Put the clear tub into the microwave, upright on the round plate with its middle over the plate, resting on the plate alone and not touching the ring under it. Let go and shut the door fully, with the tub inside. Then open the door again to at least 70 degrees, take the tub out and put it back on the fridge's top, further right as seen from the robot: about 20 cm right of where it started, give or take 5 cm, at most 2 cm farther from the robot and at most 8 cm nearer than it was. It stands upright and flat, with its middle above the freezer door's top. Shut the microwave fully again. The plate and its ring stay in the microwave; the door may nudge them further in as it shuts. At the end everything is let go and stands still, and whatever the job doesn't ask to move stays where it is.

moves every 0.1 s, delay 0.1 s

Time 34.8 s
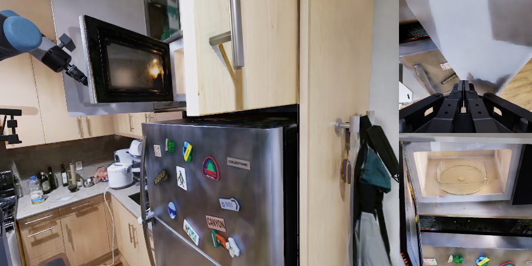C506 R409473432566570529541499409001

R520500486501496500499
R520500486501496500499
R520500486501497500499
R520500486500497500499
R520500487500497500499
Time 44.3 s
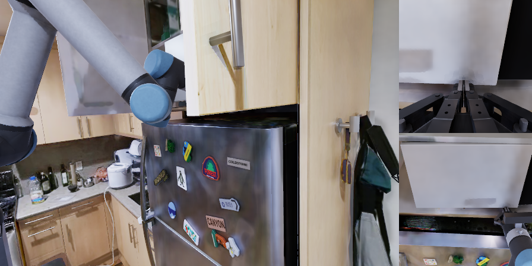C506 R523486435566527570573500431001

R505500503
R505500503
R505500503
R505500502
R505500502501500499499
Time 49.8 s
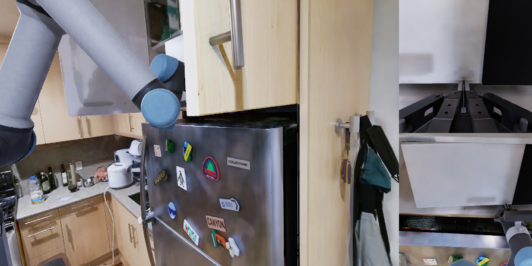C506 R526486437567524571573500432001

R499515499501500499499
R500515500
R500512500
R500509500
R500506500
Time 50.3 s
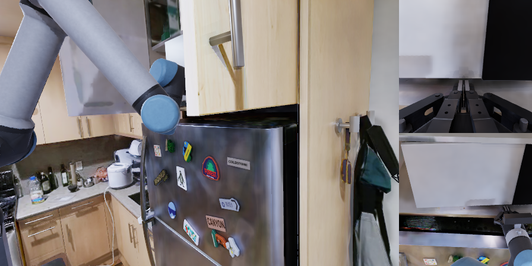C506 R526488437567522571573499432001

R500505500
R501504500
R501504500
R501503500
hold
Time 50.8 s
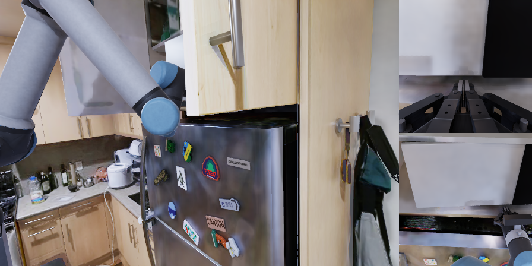C506 R526490437567523571573500432001

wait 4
R501499501
R501499502
R502499502
R502500502
R502500502
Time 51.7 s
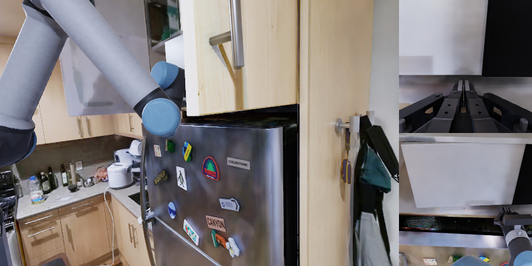C506 R526490437567522571573500432001

R502501503
R502501503
R502501504
R502501504
R503501504
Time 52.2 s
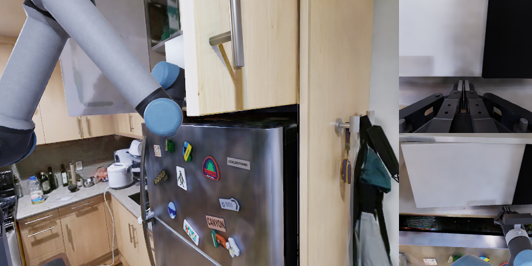C506 R527490438567522571573500432001

R503501504
R502501503
R502501503
R502501503
R502501503
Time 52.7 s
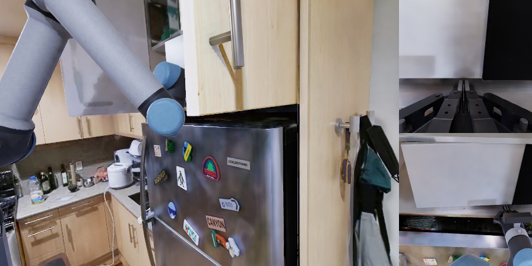C506 R528490438567522571573500432001

R502501504
R502501504
R502501503
R502501503
R502501503
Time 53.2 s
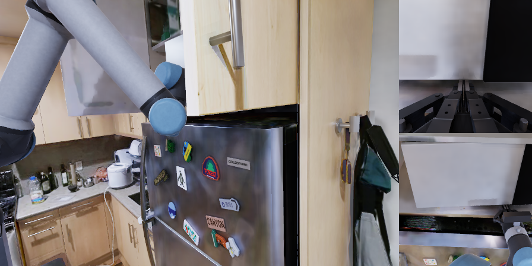C506 R529490439567522571573500432001

R502501504
R502500504
R502500503
R502500503
R502500503
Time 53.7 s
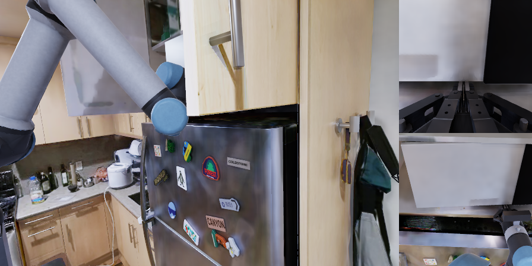C506 R529490440567522571573500432001

R502499503
R502499503
R502498503
R500500500
hold
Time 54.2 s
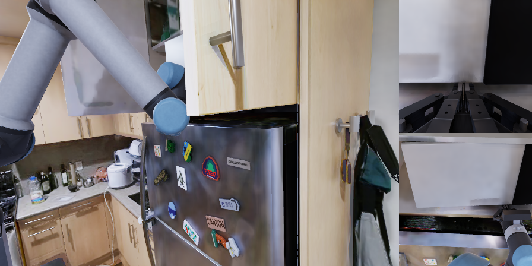C506 R530490440567523571573500431001

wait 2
R500497500
R500495500
R500495500
R500495500
R499495499
R498495499
R494495495500501499499
R489495492500503499499
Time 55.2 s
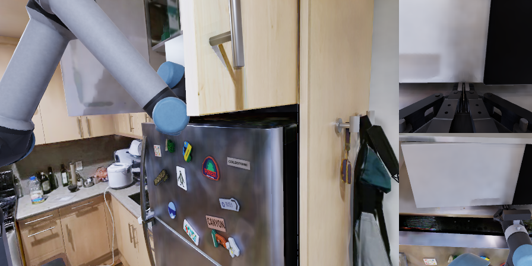C506 R530490440567523571573501431001

R485495489500504499499
R482495487500504499499
R481495486500504499499
R480495485500504499499
R479495485500505499499
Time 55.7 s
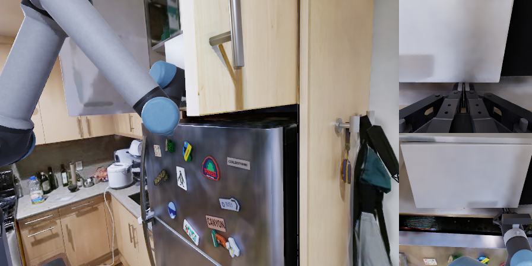C506 R525490436569524568570501429001

R480495486500504499499
R480495487500505498499
R480495487501504498499
R479495488501505498499
R478495488501505498499
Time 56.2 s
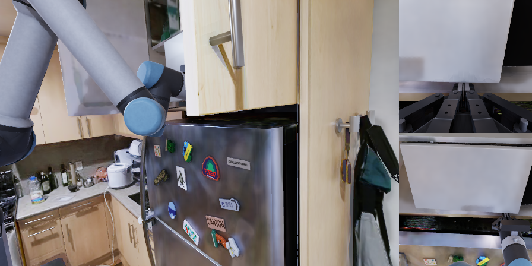C506 R520490432572524565567501425001

R478495488500505499499
R477495488500505499499
R477495488500504499499
R479495489500504499499
R478495490500504498499
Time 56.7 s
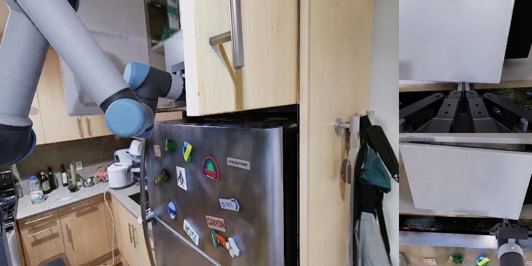C506 R513490428576524561563501422001

R478495490500504498499
R477495490500504498499
R477495491500504498499
R476495491501504499499
R476495491501505499499
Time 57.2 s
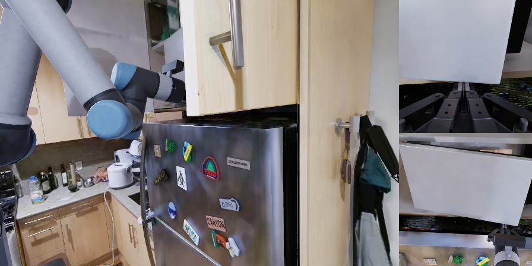C506 R507490425578524558559500419001

R476495491501505499499
R477495492500504498499
R477495493500504498499
R477495493500504498499
R476495494500504498499
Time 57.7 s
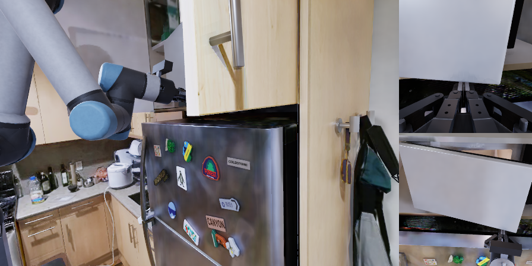C506 R500490422581524554555501417001

R476495494500505498499
R475495494500505499499
R475495494500505499499
R474495494500504499499
R476495495500504498499
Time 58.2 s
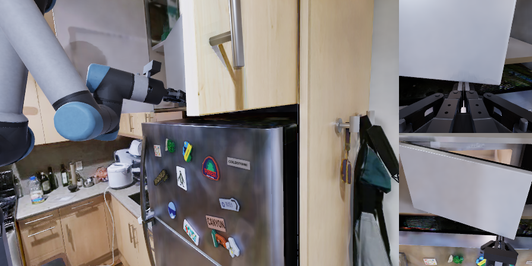C506 R494490420583524550551500414001

R479495496501503498499
R483495497501503498499
R488500498
R492504499
R495507500
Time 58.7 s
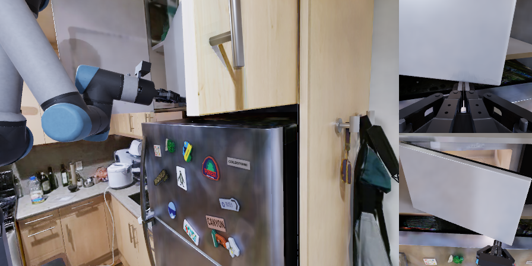C506 R489490418585523547548500412001

R497509501
R492509499500500500533
R487508498500500500533
R482506496500500501533
R480505495500500501533
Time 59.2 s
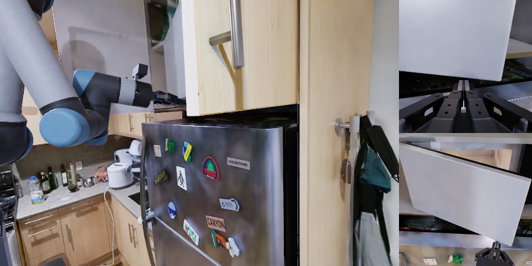C506 R486491418586522547548500412014

R486504492498493502531
R493503489496485504516
R499503487494479505520
R503503485494474506520
R504502484493472507522
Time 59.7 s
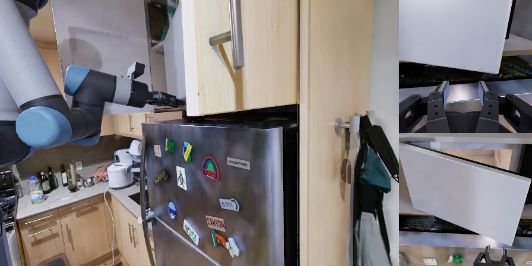C506 R484492415578527556558498419044

R504501484494472507520
R503500487496478506512
R504499487496479505521
R504499488497481504512
R504500489496481504510
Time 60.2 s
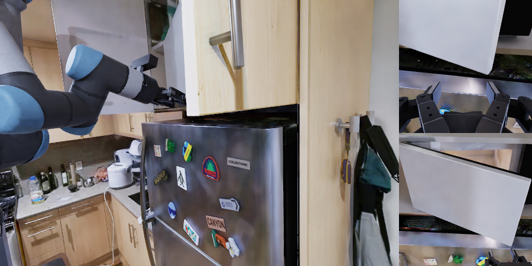C506 R485492411560535572577498436065

R504500489496482504521
R504500490496483504512
R503500491497484504510
R503500492497485504510
R502500494498489503500
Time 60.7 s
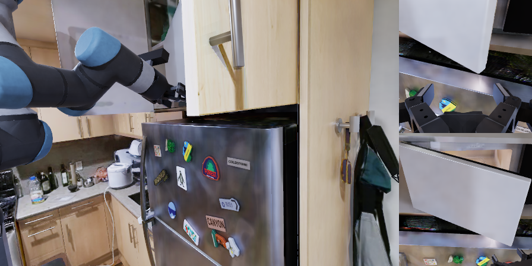C506 R487492408545541580587499452085

R503492499499492502500
R504484505499496501500
R504485506
R503488505
R502493504
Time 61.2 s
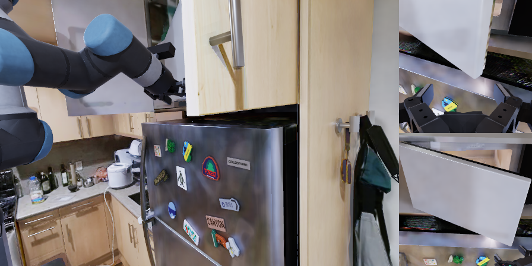C506 R488489408539542582590500457085

R501497502
hold
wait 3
R503497505
R505493510
R508490515
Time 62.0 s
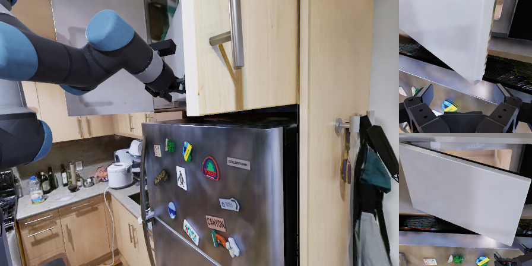C506 R488488409539543582590500457085

R510488518
R511487519
R512486520
R512487519
R512487519
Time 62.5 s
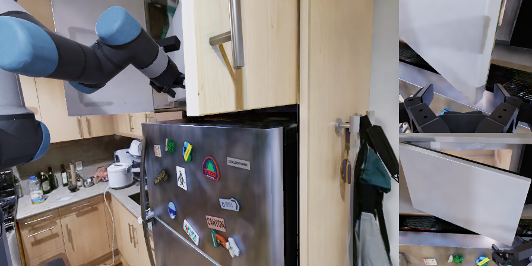C506 R491484415539543582590500457085

R509491514
R506494510
R498497504
R490498500499501501500
R484498496498502501500
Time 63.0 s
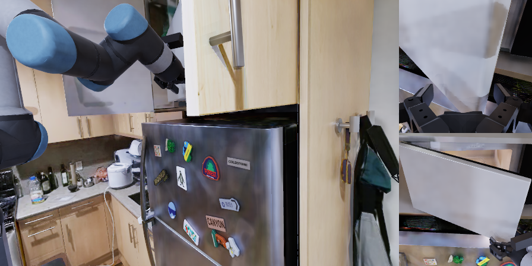C506 R493481418539543582590500457085

R480498495498503501500
R477499494498504501500
R476499493497504502500
R476499493497504502500
R479500494498504502500
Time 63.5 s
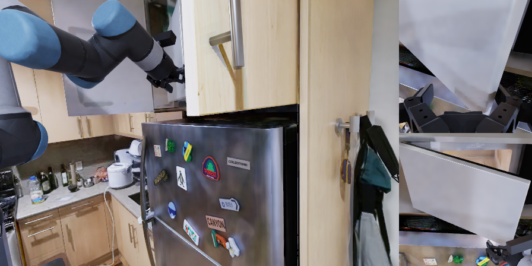C506 R487480417541545579589500454085

R479500495498504502500
R479500495498504502500
R477499495497504502500
R476499495497504502500
R475499495497504502500
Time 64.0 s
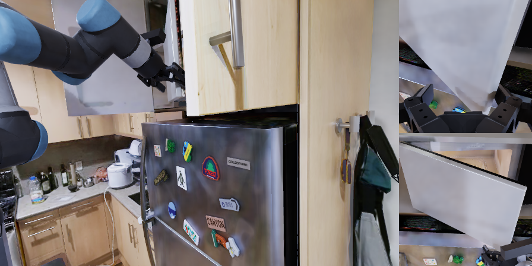C506 R480479415543548576587500451085

R475499496497505502500
R475499496497505502500
R479500497498504502500
R479500497498504502500
R478500498498504502500
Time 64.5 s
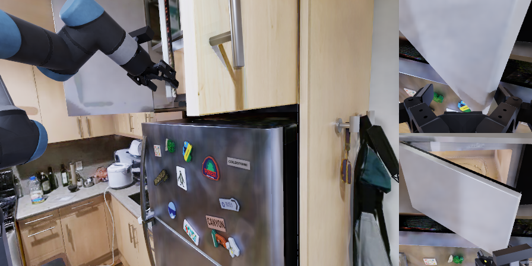C506 R474479414546551573585500447085

R477500498498504502500
R476500499497504502500
R475500499497504502500
R475500499497504502500
R474500499497504502500
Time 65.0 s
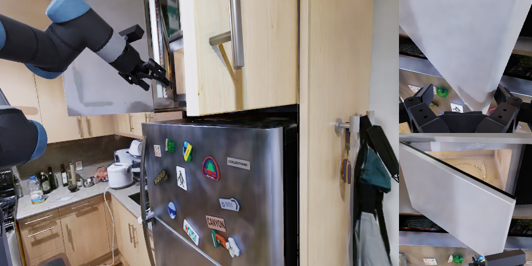C506 R467478413548554569582500443085

R478500499498504502500
R478500500498504502500
R478500501499504502500
R477500502499505501500
R476500503499505501500
